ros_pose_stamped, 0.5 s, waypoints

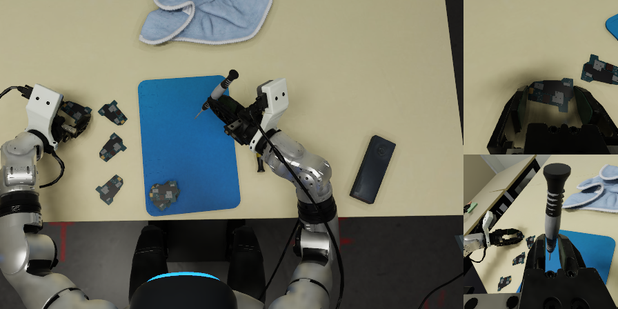R 380 -40 166, 69 67 -28, 51 -72 -47, 14. L 405 255 10, 68 -33 -65, -43 -90 0, 58. Camera 154 -1 855, 18 -9 -98, -2 -100 9
right_pose: {position: {x: 0.3797, y: -0.0405, z: 0.1663}, orientation: {x: -0.795, y: -0.102, z: -0.478, w: 0.360}}
right_gripper: {position: 0.0137}
left_pose: {position: {x: 0.4046, y: 0.2550, z: 0.0101}, orientation: {x: 0.886, y: -0.200, z: 0.408, w: 0.095}}
left_gripper: {position: 0.0584}

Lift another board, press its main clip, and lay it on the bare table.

right_pose: {position: {x: 0.3796, y: -0.0404, z: 0.1664}, orientation: {x: -0.794, y: -0.103, z: -0.478, w: 0.361}}
right_gripper: {position: 0.0000}
left_pose: {position: {x: 0.4041, y: 0.2545, z: 0.0089}, orientation: {x: 0.886, y: -0.200, z: 0.407, w: 0.094}}
left_gripper: {position: 0.0704}
